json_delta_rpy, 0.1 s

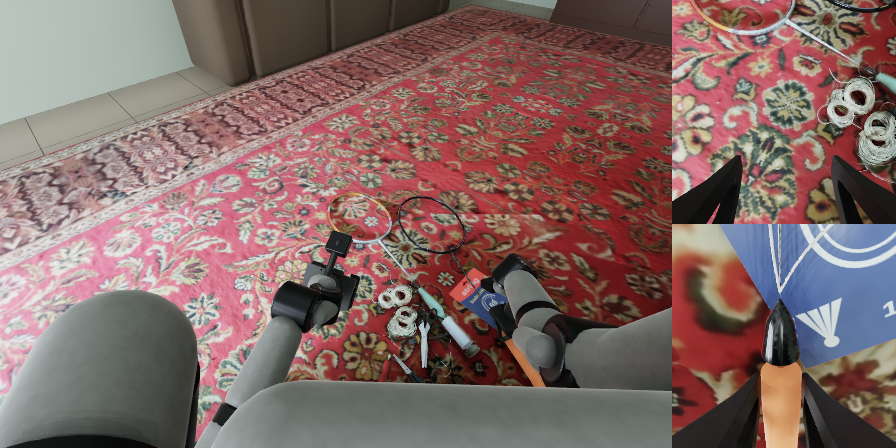R 435 -327 26, -12 -4 -99, 32 -95 0, 26. L 478 73 184, 67 -26 -70, -37 -93 -1, 58. Base. Camera 62 55 795, 69 4 -72, 4 -100 -2

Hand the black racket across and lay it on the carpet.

{"right": {"position": {"x": -0.2, "y": -1.9, "z": 4.3}, "rotation": {"roll": -0.1, "pitch": -0.6, "yaw": 0.1}, "grip": 0.00}}
